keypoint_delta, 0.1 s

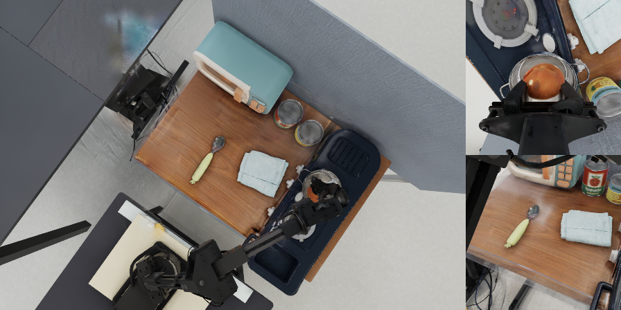R 214 810 -45, 13 99 10, -54 -1 84, 41. Camera 920, 0 100 6, 100 0 0

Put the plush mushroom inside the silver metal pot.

R502504500498500504504500495
